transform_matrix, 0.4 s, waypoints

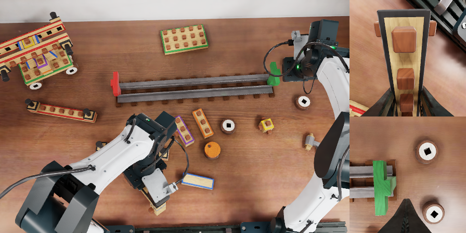R 460 -333 118, 39 -5 -92, 0 -100 5, 0. L 143 117 79, -33 10 -94, -55 79 28, 31. Camera 31 29 898, 35 0 -94, -3 -100 -1
right matrix: 0.922 -0.005 0.387 0.460 0.015 -0.999 -0.048 -0.333 0.387 0.050 -0.921 0.118; gripper: 0.000
left matrix: -0.767 -0.548 -0.333 0.143 -0.606 0.789 0.098 0.117 0.210 0.277 -0.938 0.079; gripper: 0.031

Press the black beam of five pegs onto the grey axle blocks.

right matrix: 0.922 -0.005 0.388 0.460 0.015 -0.999 -0.048 -0.333 0.387 0.050 -0.921 0.118
left matrix: -0.770 -0.546 -0.330 0.140 -0.604 0.791 0.101 0.119 0.205 0.277 -0.939 0.079; gripper: 0.000
